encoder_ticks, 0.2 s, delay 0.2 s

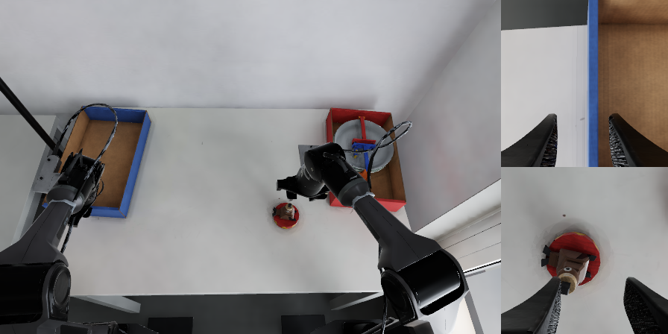R joints 23 101 -78 1 67 22, 320 -149 119, 6 6 -100, 3 -100 -5, 49. L joints 3 91 -60 26 59 -97, 295 394 99, 3 40 -92, 100 -4 1, 40. Camera -3 1 850, 48 -3 -87, 1 -100 3
2309,3198,1163,2056,2815,2299,49,2077,3080,1367,2344,2718,948,40

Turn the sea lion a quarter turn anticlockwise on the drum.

2342,3202,1167,2045,2802,2422,48,2077,3080,1367,2344,2718,948,40
